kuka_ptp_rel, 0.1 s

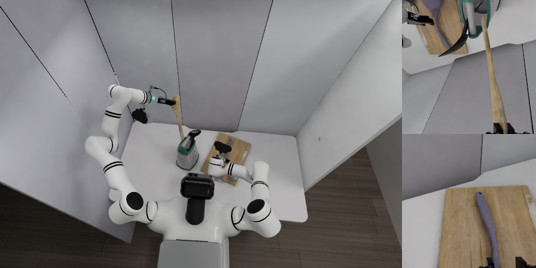R joints 57 107 -142 -80 -160 -84 281, 438 -144 98, 53 -21 -82, -37 -93 0, 35. L joints -70 -61 91 54 91 85 5, 541 154 484, 52 -50 -69, 51 83 -23, 7. Camera -186 -24 1324, 54 2 -84, 7 -100 2

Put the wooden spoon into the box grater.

R: PTP_REL {A1 -0.06, A2 0.43, A3 -0.35, A4 2.73, A5 -0.16, A6 2.32, A7 -0.48}
R: GRIP(34.1)
L: PTP_REL {A1 2.47, A2 -0.72, A3 0.06, A4 4.69, A5 0.53, A6 -1.49, A7 -2.22}
L: GRIP(0.0)
